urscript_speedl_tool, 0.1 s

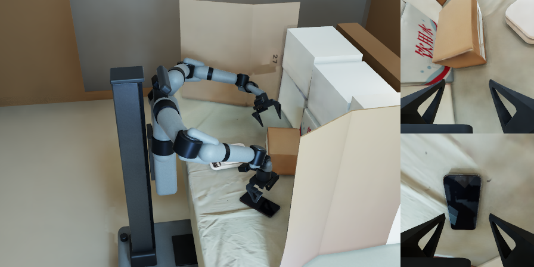R 244 1195 1319, 0 100 1, 65 0 76, 90. L 336 1140 1773, 33 66 -68, -85 52 8, 89. Base. Camera 1242, 0 56 83, 100 0 0

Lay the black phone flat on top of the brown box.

speedl(in_tool([0.002, -0.004, 0.005, 0.00, 0.00, 0.00]), a=5) # right
rq_move(0) # right
speedl(in_tool([-0.003, -0.001, -0.006, 0.00, 0.00, 0.00]), a=5) # left
rq_move(0) # left
set_base([0.000, 0.000, 0.00])
